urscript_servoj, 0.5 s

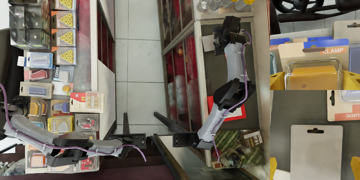R joints -11 147 126 -50 18 64, 545 -341 70, 24 -36 -90, -96 -23 -16, 92. L joints 65 132 121 -63 -4 -18, 201 653 158, 5 27 -96, 99 -10 2, 64. Camera 273 188 974, 1 -6 -100, -1 -100 6
servoj([-0.1983, 2.5709, 2.1951, -0.8681, 0.3156, 1.1242]) # right
rq_move(2) # right
servoj([1.1430, 2.3038, 2.1102, -1.1004, -0.0660, -0.3117]) # left
rq_move(79) # left

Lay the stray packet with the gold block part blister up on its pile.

servoj([-0.2442, 2.6734, 2.2844, -0.8707, 0.3171, 1.1163]) # right
rq_move(0) # right
servoj([1.1426, 2.4063, 2.1432, -1.1036, -0.0667, -0.3063]) # left
rq_move(140) # left
